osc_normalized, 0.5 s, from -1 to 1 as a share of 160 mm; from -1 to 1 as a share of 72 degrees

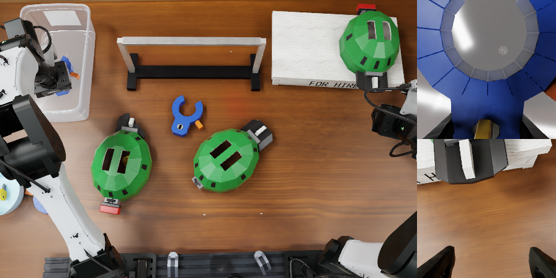R 341 -408 103, 59 -3 -81, -20 -97 -11, 59. L 465 426 25, 16 5 -99, 29 -96 0, 42. Camera 30 32 894, 31 -1 -95, -2 -100 0

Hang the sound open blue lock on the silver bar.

[0.000, 0.000, 0.000, 0.000, 0.000, 0.000, -0.26, 0.005, 0.001, 0.054, 0.006, -0.015, -0.002, -0.22]
